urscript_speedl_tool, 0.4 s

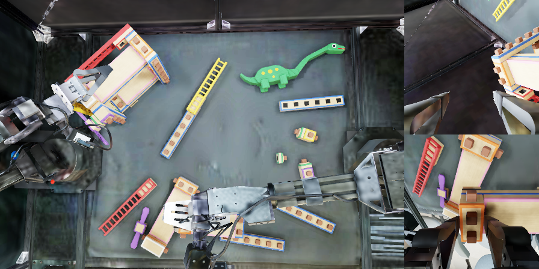R -79 703 -145, -36 87 -33, 93 32 -16, 31. L -243 566 193, 71 39 58, -53 84 8, 53. Camera 862, -6 99 10, 100 6 0

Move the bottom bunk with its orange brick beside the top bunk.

speedl(in_tool([-0.003, 0.039, 0.030, -0.33, 0.07, -0.66]), a=5) # right
rq_move(255) # right
speedl(in_tool([0.000, 0.000, 0.000, 0.00, 0.00, 0.00]), a=5) # left
rq_move(29) # left
